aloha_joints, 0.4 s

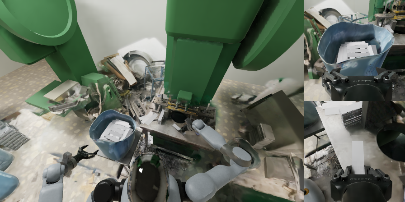R joints 9 28 -64 87 62 -41 -25, 561 -281 88, 34 34 -88, 69 -73 -2, 36. L joints 143 -53 -113 -122 -51 34 51, 297 469 283, 75 -28 -60, -36 -93 -2, 102. Camera -69 -19 1238, 67 2 -74, 1 -100 -2
[2.493, -0.927, -1.966, -2.123, -0.894, 0.589, 0.890, 1.00, 0.159, 0.494, -1.118, 1.516, 1.077, -0.723, -0.433, 0.35]

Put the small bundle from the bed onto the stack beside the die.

[2.493, -0.927, -1.966, -2.123, -0.894, 0.589, 0.890, 1.00, 0.375, 0.600, -1.389, 1.632, 1.624, -0.723, 0.119, 0.20]
